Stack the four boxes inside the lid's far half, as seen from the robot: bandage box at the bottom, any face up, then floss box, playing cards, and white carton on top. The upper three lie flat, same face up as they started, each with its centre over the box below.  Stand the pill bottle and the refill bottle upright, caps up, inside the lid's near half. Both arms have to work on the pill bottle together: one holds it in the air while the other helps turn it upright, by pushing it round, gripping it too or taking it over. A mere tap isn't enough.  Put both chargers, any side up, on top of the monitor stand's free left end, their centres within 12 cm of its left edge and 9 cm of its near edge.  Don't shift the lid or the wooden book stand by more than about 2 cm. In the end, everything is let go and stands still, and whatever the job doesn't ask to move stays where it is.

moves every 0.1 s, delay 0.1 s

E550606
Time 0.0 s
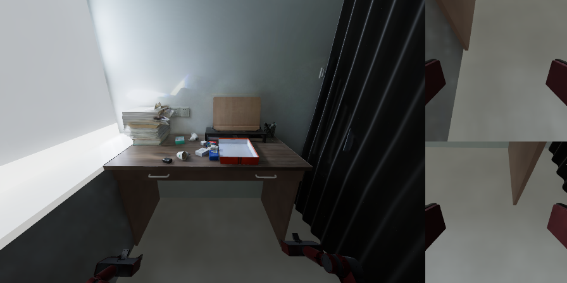C521 R606702387500568573600500500092e610662255 L395710373499568574600502499092e389664240 E501523

L500503498 E550606
L500503498 E519562
L500502499 E502515
L500501499
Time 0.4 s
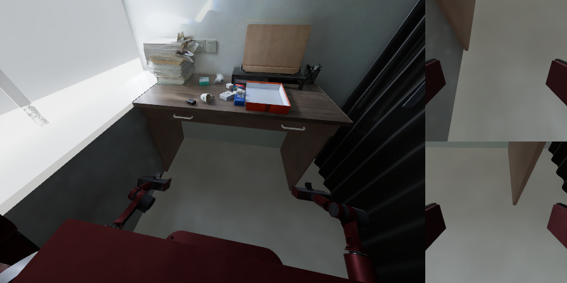C542 R633695365512568572599500483092e615655234 L423703387512567573598502482092e395657257 E510542

hold
R493477499498500501500 L504476498
R487455498495499503500 L508452497
R486447500495499503500 L509444498499502500500
R486446499495499503500 L510445498499503500500
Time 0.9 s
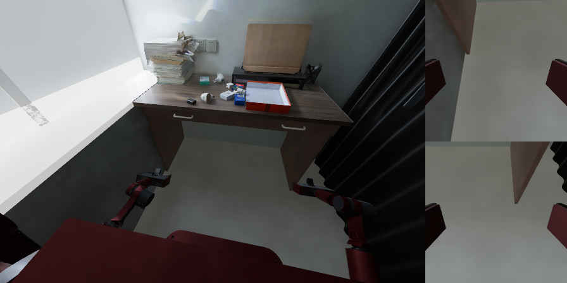C542 R630683364510572568599501484092e615654239 L425690386512568572598502481092e395657259 E510542

R485447499495499503500 L509444498499504501500
R486446499495500503500 L510443498499504501500
R485446500495499503500 L510443499499505501500
R485446500495499503500 L510444499498506501500
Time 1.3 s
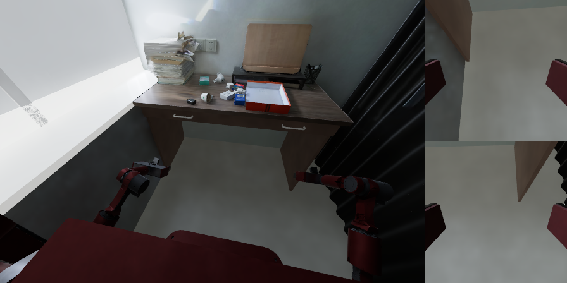C542 R624661363506578562599505484092e615649254 L429666385516569570597503476092e395656271 E510542

R485446499495499503500 L510443499498507501500
R485445499495499503500 L511442499498508501500
R486446500495500503500 L510442499498509502500
R486446500495499503500 L510443499497509502500
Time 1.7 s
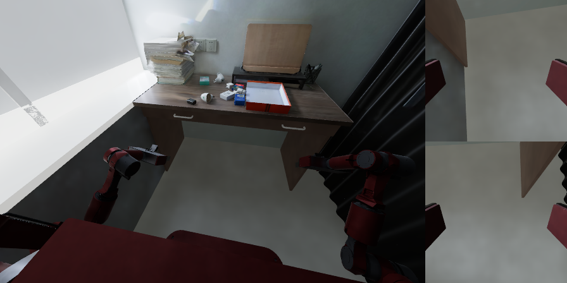C542 R617639362502584555598508484092e615639273 L434642383522573565594503465092e395649291 E510542

R485446499495499504500 L510441499497510502500
R485447499495499504500 L510442499497511502500
R484445499495499503500 L510441499497512502500
R485446499495499503500 L510442499496513503500
